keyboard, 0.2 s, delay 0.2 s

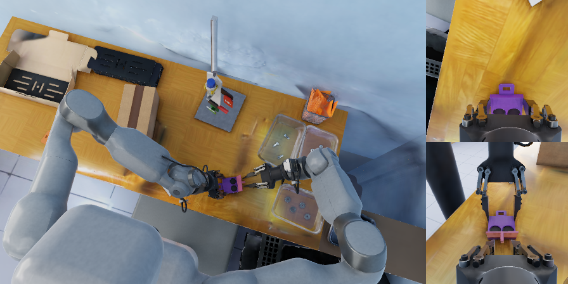R 120 1252 207, -74 67 -11, -14 0 99, 28. L 45 1270 196, 47 88 6, -13 0 99, 58. Camera 1282, 0 96 28, 100 0 0

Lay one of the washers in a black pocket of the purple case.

R> d19 r30 s5 e3 l3 z7 L> x41
